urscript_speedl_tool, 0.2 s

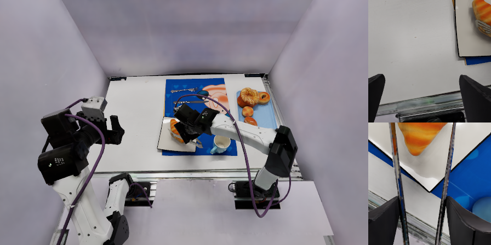R 10 713 344, -26 90 34, 81 2 58, 50. L -282 528 289, 13 58 80, 99 -1 -16, 81. Camera 863, -2 86 51, 100 2 0

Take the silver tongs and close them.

speedl(in_tool([-0.008, -0.001, 0.015, 0.00, 0.00, 0.00]), a=5) # right
rq_move(120) # right
speedl(in_tool([0.000, 0.000, 0.000, 0.00, 0.00, 0.00]), a=5) # left
rq_move(12) # left
